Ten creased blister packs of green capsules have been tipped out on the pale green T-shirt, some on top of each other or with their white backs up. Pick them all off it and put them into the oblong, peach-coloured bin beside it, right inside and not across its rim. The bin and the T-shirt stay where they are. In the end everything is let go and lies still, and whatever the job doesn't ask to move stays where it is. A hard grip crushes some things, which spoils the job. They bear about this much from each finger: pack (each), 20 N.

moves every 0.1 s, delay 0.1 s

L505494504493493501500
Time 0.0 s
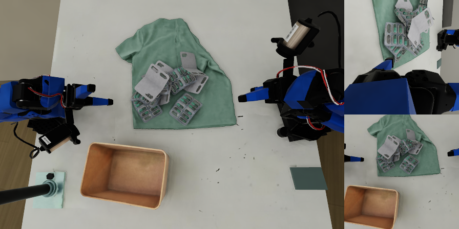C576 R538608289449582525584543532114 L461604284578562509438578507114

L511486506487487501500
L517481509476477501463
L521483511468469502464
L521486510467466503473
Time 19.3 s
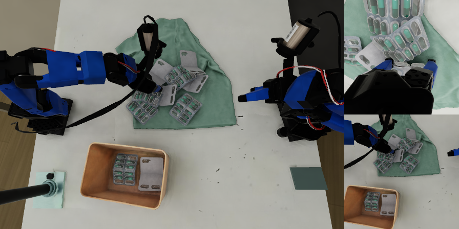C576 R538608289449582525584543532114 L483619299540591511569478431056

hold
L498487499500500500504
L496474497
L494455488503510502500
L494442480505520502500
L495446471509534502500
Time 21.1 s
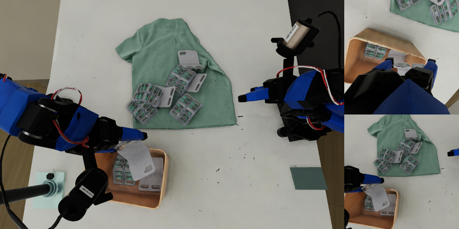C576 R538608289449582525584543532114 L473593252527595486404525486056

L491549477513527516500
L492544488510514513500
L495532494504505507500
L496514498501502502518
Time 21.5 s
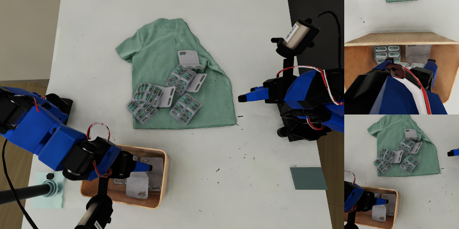C576 R538608289449582525584543532114 L473608246513599492401513510056

L490509501503502504518
L491505500502502503513
L493504499502502503500
L495503499
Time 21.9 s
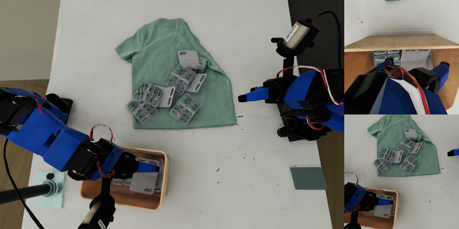C576 R538608289449582525584543532114 L471611247509599494401510511073

L494503499
L495502499
L495502499
L496502500
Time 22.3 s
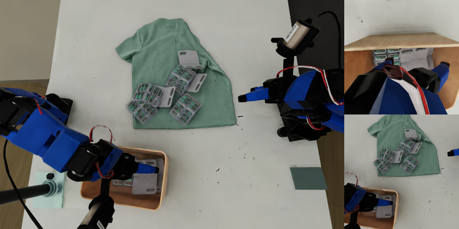C576 R538608289449582525584543532114 L471611247509599494401510512073

L497502500
L498501501
L498501501
hold
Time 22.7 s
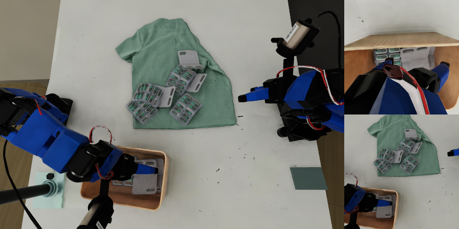C576 R538608289449582525584543532114 L470611247508600495401509512073

hold
hold
hold
L501485500497500496500
L502470499495500492500
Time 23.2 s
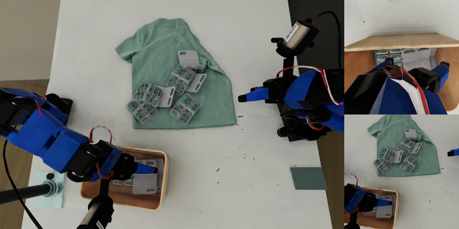C576 R538608289449582525584543532114 L470611246509599494401509512073

L507453510491490487500
L514444520487479483500
L521457532486463486500
L525474540485452491500
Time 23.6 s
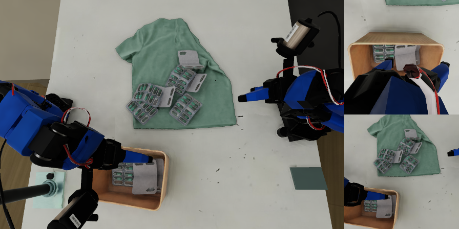C576 R538608289449582525584543532114 L473594253527595487404525485073

L524489541486449496500
L523495539486449497500
L522501538486449498500
L523505538486449499500
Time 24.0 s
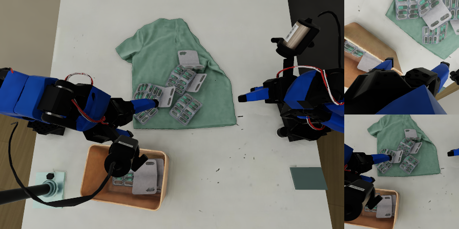C576 R538608289449582525584543532114 L479594267532594493433517428073

L523508537486450498500
L523509537486450495500
L522512538485450491500
L523513539485451487500
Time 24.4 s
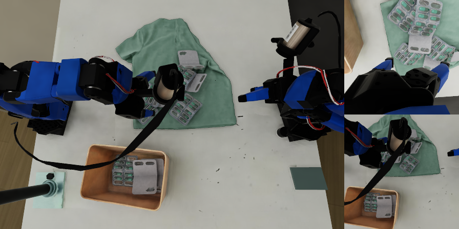C576 R538608289449582525584543532114 L488600282537593501508498400073

L522518541486454487500
L521524542485456488500
L518521534489468491500
L514517526494480494500
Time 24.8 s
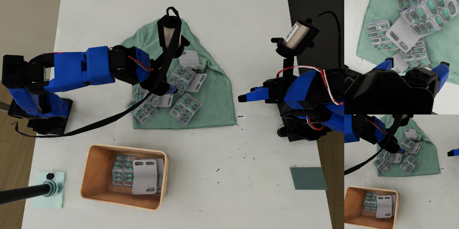C576 R538608289449582525584543532114 L494611296544589509560478423073

L513502515498490493500
L507495509500495495500
L505493506501498495500
L505493505501498495500
